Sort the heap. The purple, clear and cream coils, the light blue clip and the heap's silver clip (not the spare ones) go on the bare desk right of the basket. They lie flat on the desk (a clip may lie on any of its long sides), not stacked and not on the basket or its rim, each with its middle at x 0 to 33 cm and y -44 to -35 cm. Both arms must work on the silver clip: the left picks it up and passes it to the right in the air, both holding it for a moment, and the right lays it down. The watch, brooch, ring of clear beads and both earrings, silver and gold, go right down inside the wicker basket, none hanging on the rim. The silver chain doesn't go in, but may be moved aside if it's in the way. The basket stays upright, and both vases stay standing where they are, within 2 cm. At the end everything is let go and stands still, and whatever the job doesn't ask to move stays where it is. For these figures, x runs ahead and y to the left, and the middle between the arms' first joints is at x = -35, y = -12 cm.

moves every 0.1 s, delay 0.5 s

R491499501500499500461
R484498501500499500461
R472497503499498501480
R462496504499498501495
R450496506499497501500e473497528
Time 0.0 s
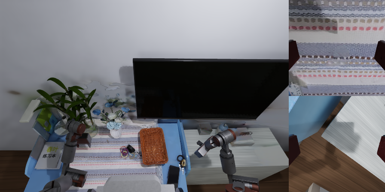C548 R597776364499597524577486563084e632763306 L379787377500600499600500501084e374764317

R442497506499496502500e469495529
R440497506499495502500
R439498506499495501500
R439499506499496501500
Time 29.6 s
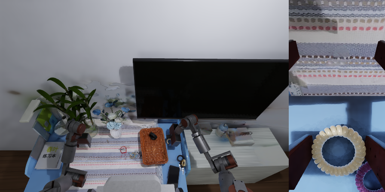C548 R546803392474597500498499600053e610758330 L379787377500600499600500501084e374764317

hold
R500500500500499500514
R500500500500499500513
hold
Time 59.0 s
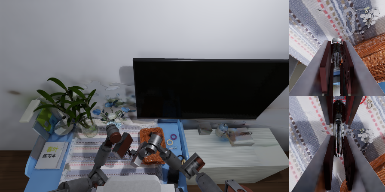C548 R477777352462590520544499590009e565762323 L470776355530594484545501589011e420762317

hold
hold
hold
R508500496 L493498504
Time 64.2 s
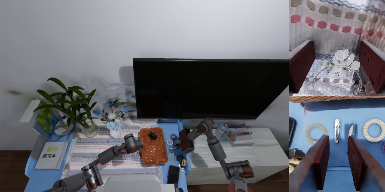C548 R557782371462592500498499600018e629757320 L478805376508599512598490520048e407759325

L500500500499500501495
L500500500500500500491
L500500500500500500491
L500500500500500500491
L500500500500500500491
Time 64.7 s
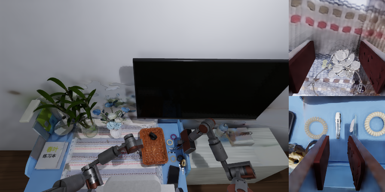C548 R559783371463593500498500600018e630757319 L477805376507599512598491520046e408759326

L500500500500500500491
L500500500500500500491
L500500500500500500491
L500500500500500500495
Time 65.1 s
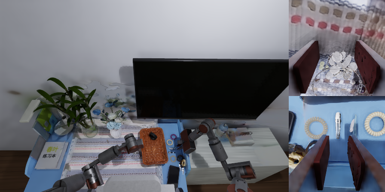C548 R559783371463593500498500600018e630757319 L477805376507599512598491520035e408759326

L500500500500500500495
L500500500500500500495
L500500500500500500506
hold
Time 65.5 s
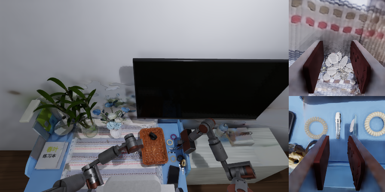C548 R559783371463593500498500600018e630757319 L477805376507599512598491520028e408759326

hold
L500498502
L500496503
L500496506
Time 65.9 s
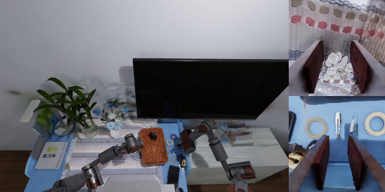C548 R559783371463593500498500600018e630757319 L477805376507599512598491520028e408759326

L500496510
L500492513501500500500
L500489514
L500488512
L500487508
L501492504
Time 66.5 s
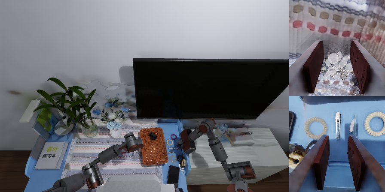C548 R559783371463593500498500600018e630757319 L477804378507599512598491520028e409757327

L501498501
hold
hold
L500491500
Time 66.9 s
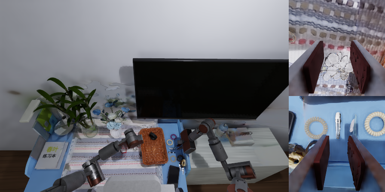C548 R559783371463593500498500600018e630757319 L477799383507599513598490520028e409754330

L500482500
L503468501
L505457501501501499500
L523455505
L539458508e530459521
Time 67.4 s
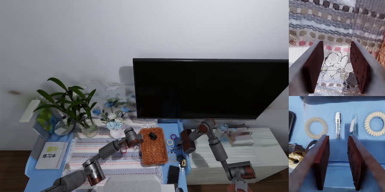C548 R559783371463593500498500600018e630757319 L477797383507599513598491520028e410752332

L550482508501500500500e531463515
L554507510
L538523506501501500500
L520531505
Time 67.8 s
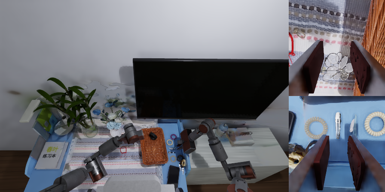C548 R559783371463593500498500600018e630757319 L481781384507599513598490519028e416745336

L510531502
L505526501501500500500
L502522501
L501519500
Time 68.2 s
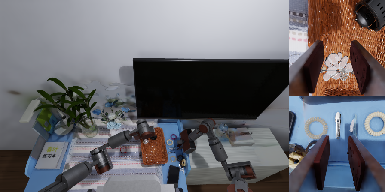C548 R559783371463593500498500600018e630757319 L502780389509598515598488518028e425732342

L500514499
L500511499
L500509500
L500508500
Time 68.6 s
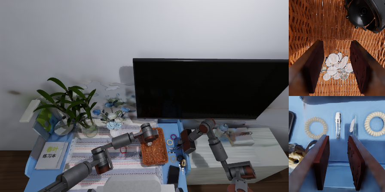C548 R559783371463593500498500600018e630757319 L505792389509598515598489518028e427731342

L500506500
L500505500
L500503500
hold
